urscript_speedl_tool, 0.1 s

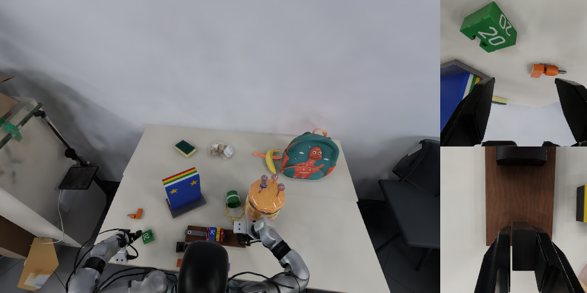R 123 999 323, -42 91 4, 9 0 100, 14. L -338 957 329, 13 79 59, -99 10 8, 56. Camera 1030, 2 77 64, 100 -3 0

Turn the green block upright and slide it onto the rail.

speedl(in_tool([0.000, 0.000, 0.000, 0.00, 0.00, 0.00]), a=5) # right
rq_move(255) # right
speedl(in_tool([0.046, -0.021, 0.024, 0.42, 0.12, 0.57]), a=5) # left
rq_move(63) # left
